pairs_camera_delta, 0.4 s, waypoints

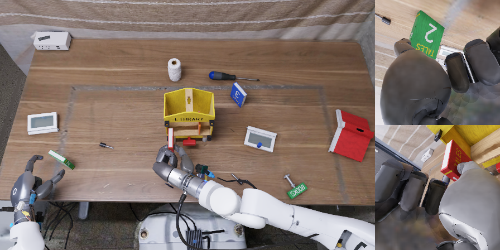R -54 70 941, -3 -76 65, 100 -3 1, 14, tips -33 -153 229, -29 -173 229, -14 -149 134, 6 -152 126, 27 -156 120. L -466 151 996, 35 -28 89, -88 -44 21, 82, tips -53 122 235, -56 216 233, -9 137 133, 10 139 129, 36 142 125. Camera 1037, 0 -43 -90

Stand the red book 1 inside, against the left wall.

R: position x=-1 y=-15 z=+9 rotation rx=+0.0 ry=-0.1 rz=+0.0 grip=-14 thumb thumb_x=+0 thumb_y=+0 thumb_z=+0 index index_x=+0 index_y=+0 index_z=+0 | L: position x=+0 y=-1 z=+0 rotation rx=+0.1 ry=+0.0 rz=+0.2 grip=+2 thumb thumb_x=+0 thumb_y=+0 thumb_z=+0 index index_x=+0 index_y=+0 index_z=+0 middle middle_x=+0 middle_y=+0 middle_z=+0 little little_x=+0 little_y=+0 little_z=+0
